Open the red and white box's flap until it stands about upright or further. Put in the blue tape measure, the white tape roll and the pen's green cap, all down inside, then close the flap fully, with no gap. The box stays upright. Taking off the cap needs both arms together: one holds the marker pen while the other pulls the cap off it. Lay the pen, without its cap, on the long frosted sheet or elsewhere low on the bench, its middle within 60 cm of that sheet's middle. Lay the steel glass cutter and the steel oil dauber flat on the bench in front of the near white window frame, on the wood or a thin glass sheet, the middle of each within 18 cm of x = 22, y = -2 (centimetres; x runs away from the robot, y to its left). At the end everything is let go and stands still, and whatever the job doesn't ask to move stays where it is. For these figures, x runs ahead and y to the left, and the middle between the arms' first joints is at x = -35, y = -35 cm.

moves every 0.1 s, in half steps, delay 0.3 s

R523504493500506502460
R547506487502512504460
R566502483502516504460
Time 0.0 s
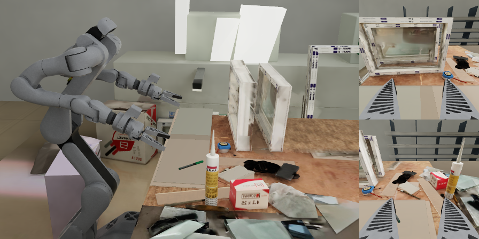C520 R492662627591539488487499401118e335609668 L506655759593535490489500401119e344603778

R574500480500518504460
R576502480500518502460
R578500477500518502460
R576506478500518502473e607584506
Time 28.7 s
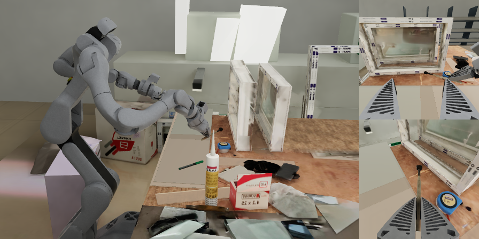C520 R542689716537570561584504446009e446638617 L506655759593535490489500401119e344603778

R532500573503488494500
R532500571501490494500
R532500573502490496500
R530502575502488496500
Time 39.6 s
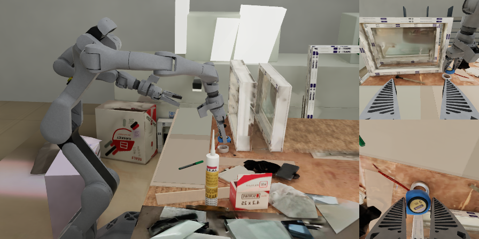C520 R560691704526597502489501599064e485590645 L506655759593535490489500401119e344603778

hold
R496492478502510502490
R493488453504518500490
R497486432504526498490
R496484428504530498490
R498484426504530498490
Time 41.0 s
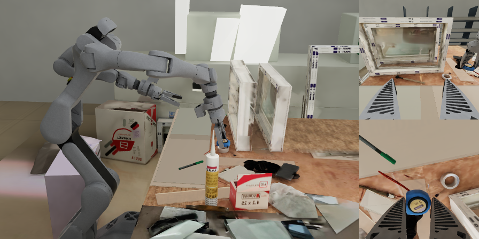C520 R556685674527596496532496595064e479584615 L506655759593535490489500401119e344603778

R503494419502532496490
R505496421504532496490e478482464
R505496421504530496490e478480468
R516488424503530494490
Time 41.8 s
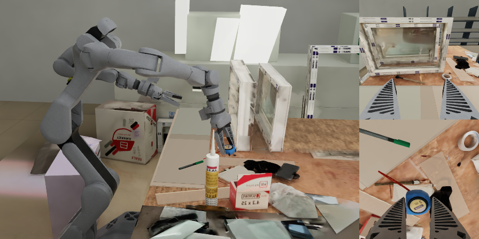C520 R559681646529595489566488574064e471579600 L506655759593535490489500401119e344603778

R512502422504530496490e484496484
R514504422504530496490e486496485
R522496423503530494490
R520498421503530492490
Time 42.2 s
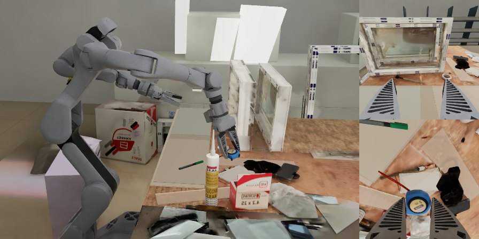C520 R562680631530594486579484559064e467580596 L506655759593535490489500401119e344603778

R518502422505530491490
R516502424505528493490
R516502424503528494490
R518502424503526494490
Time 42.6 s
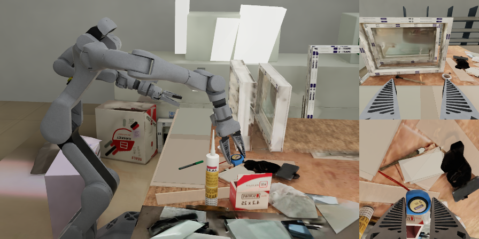C520 R565679617531593483588479542064e464580594 L506655759593535490489500401119e344603778

R518502424503524494490
R516502424503522494490
R514504426504518496490
R509504453502510498490
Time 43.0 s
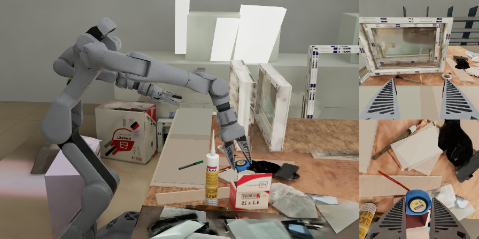C520 R568679605532593480593474527064e462581592 L506655759593535490489500401119e344603778

R508506463500506498490
R510504463
R510504461500504500490
R507504473
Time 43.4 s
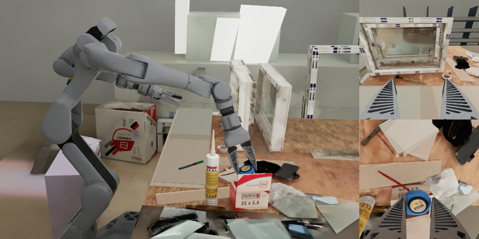C520 R571679591532592478594471515064e461583591 L506655759593535490489500401119e344603778

R506504479
R506504481502502498490
R506504483
R502504486
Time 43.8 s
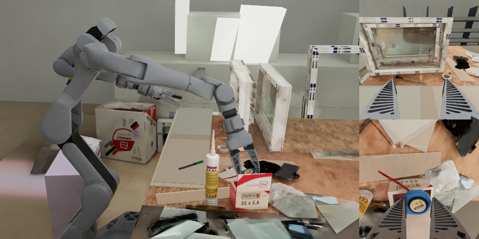C520 R573679584532592477595471513064e462584592 L506655759593535490489500401119e344603778

R503504488
R503504490
R503504490
R503502492
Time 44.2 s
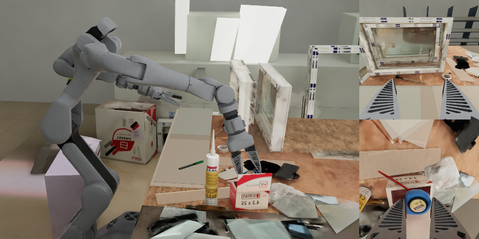C520 R574679581532592478595470512064e462584592 L506655759593535490489500401119e344603778

R503502494
R504504498
R502504500
R502502502
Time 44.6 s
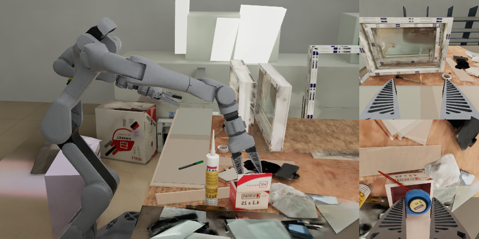C520 R574679579532592478595470512064e462585592 L506655759593535490489500401119e344603778

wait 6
R498510502
R496518502500498500490
R496522502
R496522498
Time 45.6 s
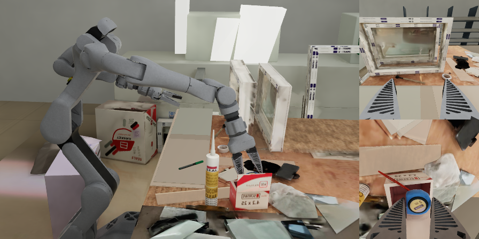C520 R575680578533592478594469512064e462585592 L506655759593535490489500401119e344603778

R496522496
R496522498
R496522498
R496524498
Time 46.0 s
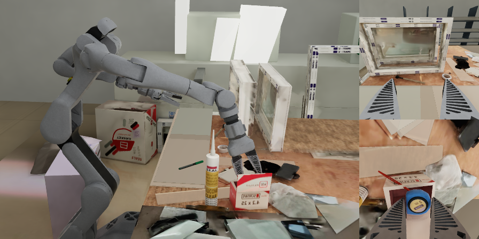C520 R575683579533592478594469513064e462587592 L506655759593535490489500401119e344603778

R496524498498500504490
R496524498
R496524500
R498524498500500504490
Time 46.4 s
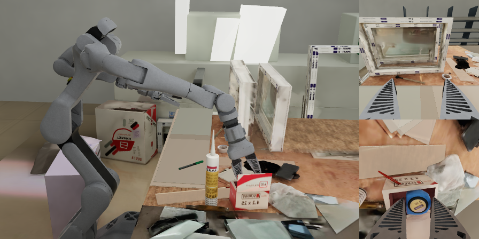C520 R575687579533592478594469513064e462588593 L506655759593535490489500401119e344603778

R498524498
R498522500
R500520502498500502490
R502520500
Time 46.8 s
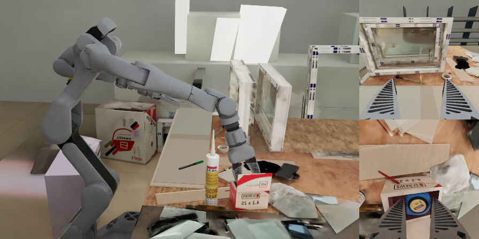C520 R574691579531593478595471513064e464591595 L506655759593535490489500401119e344603778

R502522502500500504490
R500522502
R498514502
R500512500
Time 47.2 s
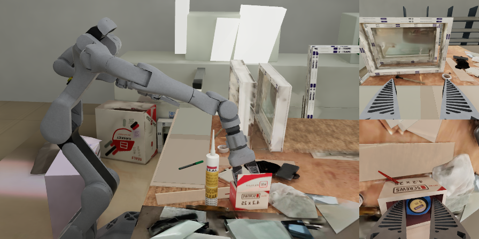C520 R575695579530593478595473513064e466593598 L506655759593535490489500401119e344603778

R502512500498500502490
R502512502
R500508502
R498508500
